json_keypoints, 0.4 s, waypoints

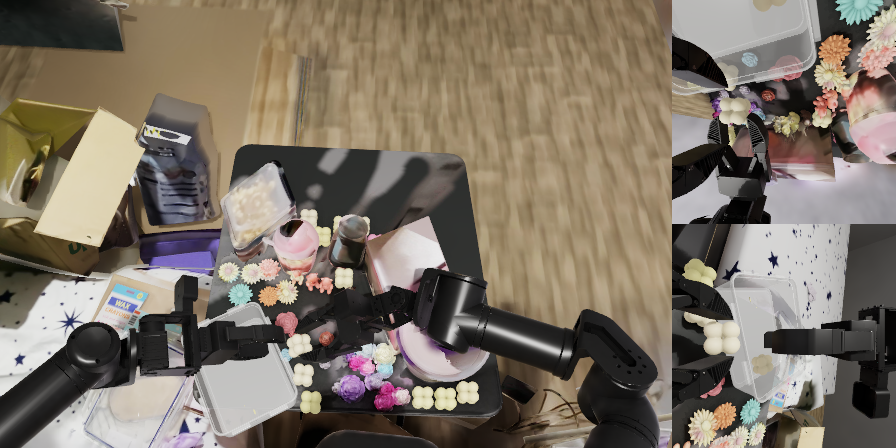R 357 116 107, -21 81 -54, 97 26 1, 44. L 346 169 138, 22 -79 -57, 15 -55 82, 65. Camera 59 42 1137, 49 2 -87, 5 -100 1
{"right": {"points": [383.2, 18.3, 172.4, 326.5, 107.5, 107.2, 388.3, 124.1, 107.6]}, "left": {"points": [320.1, 263.2, 206.9, 353.0, 145.1, 172.7, 339.9, 192.2, 103.1]}}

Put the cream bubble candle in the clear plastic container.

{"right": {"points": [377.1, 42.9, 192.2, 327.9, 134.2, 127.2, 374.2, 146.8, 127.5]}, "left": {"points": [320.1, 262.7, 206.2, 352.9, 144.5, 172.2, 339.8, 191.7, 102.3]}}
